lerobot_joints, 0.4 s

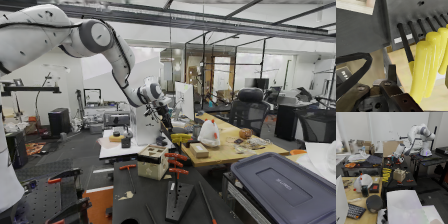R joints 22 54 -4 -81 -27 148 82, 753 228 248, 34 -17 -92, 65 76 10, 49. Camera 168 -567 562, 56 80 -20, 82 -58 0
{"j1.pos": 22.4, "j2.pos": 53.8, "j3.pos": -3.8, "j4.pos": -80.8, "j5.pos": -26.6, "j6.pos": 147.5, "j7.pos": 81.7, "grip.pos": 57}

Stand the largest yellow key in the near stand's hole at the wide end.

{"j1.pos": 21.3, "j2.pos": 62.3, "j3.pos": -3.7, "j4.pos": -72.0, "j5.pos": -25.8, "j6.pos": 148.6, "j7.pos": 81.3, "grip.pos": 57}
